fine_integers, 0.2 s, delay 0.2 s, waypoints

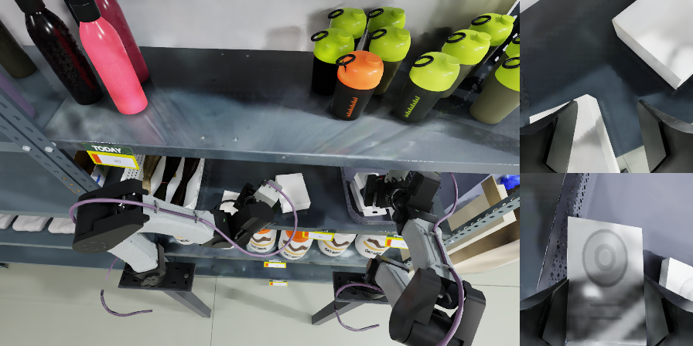R 276 -335 88, 84 19 -51, 21 -98 -2, 67. L 223 27 76, 88 -27 -39, -40 -87 -29, 63. Camera -177 1 820, 56 3 -83, 6 -100 0
27645,-33519,8797,-26112,-2621,-14856,6738,22271,2709,7560,-24865,7944,-17314,6333

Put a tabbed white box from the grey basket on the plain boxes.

28389,-33746,10361,-25907,-2810,-15451,2678,18227,1873,7085,-20631,11409,-18107,7004
